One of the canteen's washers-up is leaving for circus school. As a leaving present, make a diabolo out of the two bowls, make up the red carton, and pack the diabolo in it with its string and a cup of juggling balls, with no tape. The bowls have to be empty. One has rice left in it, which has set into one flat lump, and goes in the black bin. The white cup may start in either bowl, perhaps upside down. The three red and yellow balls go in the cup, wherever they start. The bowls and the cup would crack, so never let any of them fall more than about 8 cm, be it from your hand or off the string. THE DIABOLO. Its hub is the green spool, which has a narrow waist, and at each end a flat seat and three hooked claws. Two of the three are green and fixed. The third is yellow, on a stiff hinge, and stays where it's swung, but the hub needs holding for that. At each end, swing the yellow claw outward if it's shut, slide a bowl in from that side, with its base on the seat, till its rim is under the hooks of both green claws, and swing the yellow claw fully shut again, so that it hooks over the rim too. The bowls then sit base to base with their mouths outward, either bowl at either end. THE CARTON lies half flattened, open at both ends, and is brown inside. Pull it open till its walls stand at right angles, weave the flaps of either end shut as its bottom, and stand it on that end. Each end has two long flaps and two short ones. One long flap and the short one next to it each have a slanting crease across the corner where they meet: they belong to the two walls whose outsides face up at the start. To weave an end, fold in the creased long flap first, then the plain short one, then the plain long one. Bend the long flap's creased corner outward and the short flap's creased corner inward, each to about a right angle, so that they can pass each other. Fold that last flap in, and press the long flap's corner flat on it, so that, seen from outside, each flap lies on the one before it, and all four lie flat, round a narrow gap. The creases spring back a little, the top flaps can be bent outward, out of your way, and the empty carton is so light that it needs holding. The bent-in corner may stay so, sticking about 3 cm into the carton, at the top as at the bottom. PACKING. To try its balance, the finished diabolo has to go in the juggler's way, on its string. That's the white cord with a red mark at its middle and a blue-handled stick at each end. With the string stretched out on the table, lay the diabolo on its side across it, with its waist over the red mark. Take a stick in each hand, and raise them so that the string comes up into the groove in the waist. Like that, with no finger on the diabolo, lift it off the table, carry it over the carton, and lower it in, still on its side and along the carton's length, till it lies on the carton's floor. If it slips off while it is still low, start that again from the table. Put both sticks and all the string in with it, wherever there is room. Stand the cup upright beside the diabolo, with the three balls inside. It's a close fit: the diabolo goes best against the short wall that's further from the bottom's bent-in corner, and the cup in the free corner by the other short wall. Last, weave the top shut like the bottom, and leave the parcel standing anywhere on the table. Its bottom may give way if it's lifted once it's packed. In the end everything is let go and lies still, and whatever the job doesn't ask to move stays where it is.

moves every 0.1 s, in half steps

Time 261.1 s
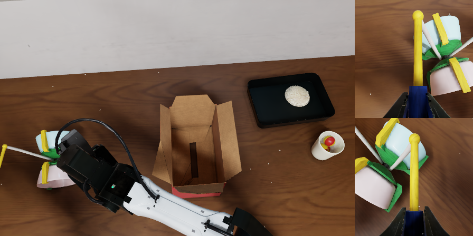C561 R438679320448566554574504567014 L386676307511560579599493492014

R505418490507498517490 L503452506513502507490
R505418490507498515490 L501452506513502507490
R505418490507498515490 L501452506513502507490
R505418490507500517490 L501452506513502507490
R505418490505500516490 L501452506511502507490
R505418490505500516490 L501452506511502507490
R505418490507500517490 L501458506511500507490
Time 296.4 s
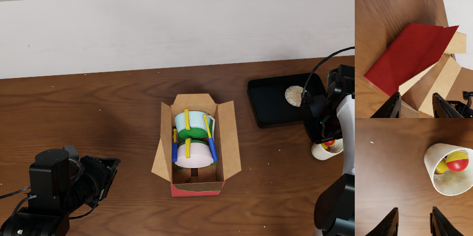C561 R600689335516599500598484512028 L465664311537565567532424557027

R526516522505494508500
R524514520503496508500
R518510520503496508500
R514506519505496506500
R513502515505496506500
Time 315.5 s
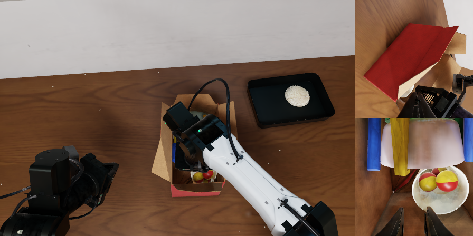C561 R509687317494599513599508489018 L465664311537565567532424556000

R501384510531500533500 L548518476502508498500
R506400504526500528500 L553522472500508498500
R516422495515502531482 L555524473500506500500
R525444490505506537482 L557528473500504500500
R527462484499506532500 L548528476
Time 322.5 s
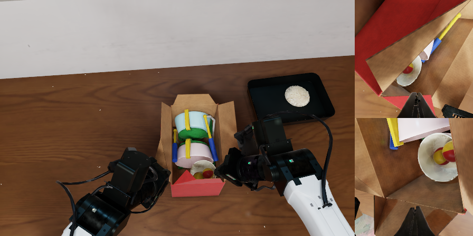C561 R522679308439577516570563467000 L495679311544570556542429556000

R514430543506498501500 L474422478502508504500
R525430560515500509500 L476460498506506501500
R539442564517504515500 L477494514508506497500
R539456558515504517500 L477512516506506499500
R543466556516504523500 L486514503502508500500
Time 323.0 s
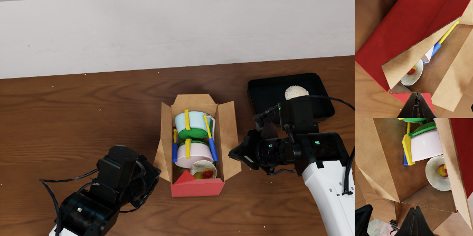C561 R531669317436573523564568465000 L489676311542572555544430557000

R550476554518504530500 L494504497502508500500
R546480552520504528500 L500496498504506498500
R546488550519504532500 L494508503
R548496548517506534500 L487518509
R545502540511506531500 L485520509
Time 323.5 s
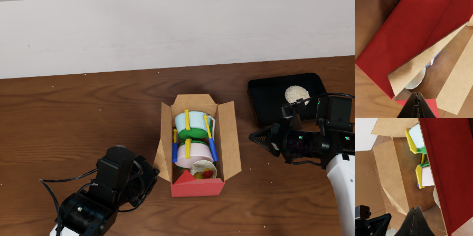C561 R544665327427557539548582469000 L488678312543571556544429555000

R529530537511504533500 L487524509
R517552538513504535500 L487530511500506500500
R508554523503504532500 L489528509498506500500
R491564509493504530500 L493526507498506500500
R479566510498504526500 L497524510500506500500
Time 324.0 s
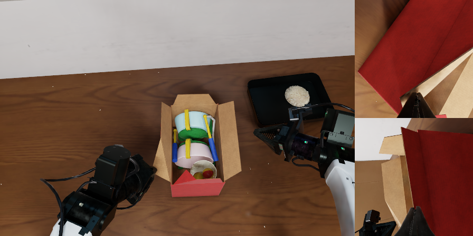C561 R548675334422539549534592480000 L486683314543571556544429555000

R475580508494504526500 L497528510
R468588503488506527500 L499534512
R458594502486504527500 L505534512
R454586498482502525500 L507530513
R440566497476502520500 L503520506
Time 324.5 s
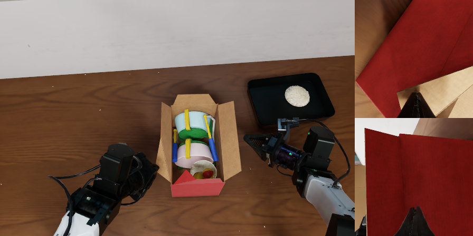C561 R543689336420527554522596486000 L487688317544570556545429555000

R426542500479500514500 L500512500
R441524505483502509500 L498508498
R449526508484504505500 L483502492
R455526510486506503500 L469496489
R449526510488504501500 L463492485
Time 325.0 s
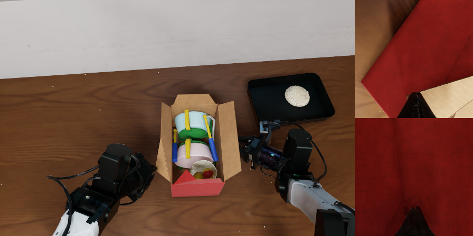C561 R531691336418525552518597482000 L485689317542572555545431557000

R461526509490506501500 L471482487502506498500
R479524508490506501500 L479474486506508497500
R489524507490504499500 L481478486504508498500
R488522505492502499500 L481480486504506498500
R488520503494502499500 L483480488504506498500
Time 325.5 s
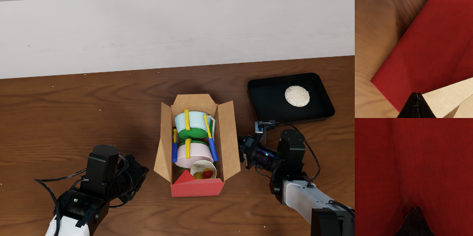C561 R529691337419525553517596480000 L480688315543572555545431557000

R488520503494500499500 L483480488504506498500
R488520503 L483480487504506498500
R488520503 L485480489504506498500
R488518503 L491482491504506498500
R488518503 L495484492504506498500
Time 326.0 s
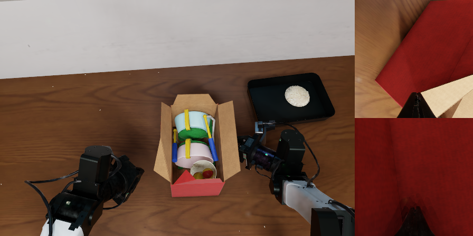C561 R529691337419525553517596480000 L477687314543572554545431556000

R488518503 L497486494504506498500
R488518503 L497486494504504498500
R488518503 L499486494
R488518503 L499486494
R490512503 L499486494
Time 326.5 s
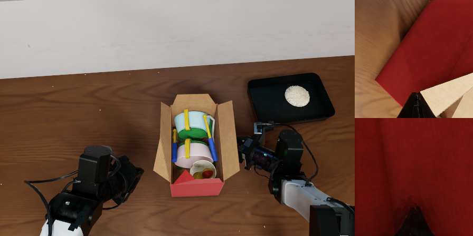C561 R529694337420527553518596478000 L477686314543572555546431556000

R490504501 L499488494
R492498501 L499488494
R492496499 L499488494
R494496499 L499488494
R492496499 L499488494
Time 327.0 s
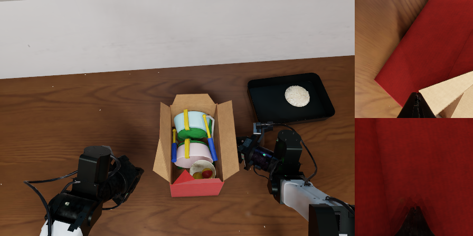C561 R529694337420528553518596477000 L477686314543572555545430555000

R492496499 L498490496
R494496499 L498494498
R494496499
R492496499
R492496499
R494496499
R494496499
R494496499
